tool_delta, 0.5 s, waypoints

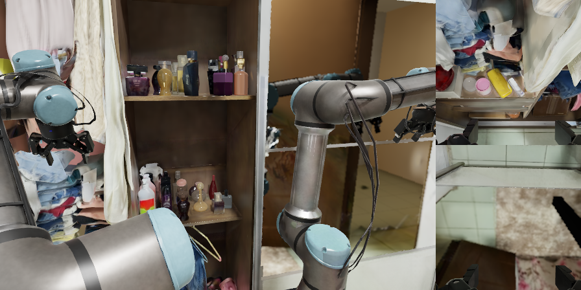R 742 218 1014, -11 88 47, -97 1 -25, 88. L -435 221 731, -11 88 45, 97 1 22, 88. Camera 634, 0 22 97, 100 0 0

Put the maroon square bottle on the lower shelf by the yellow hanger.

R500500499500500500500 L543610547491490514500
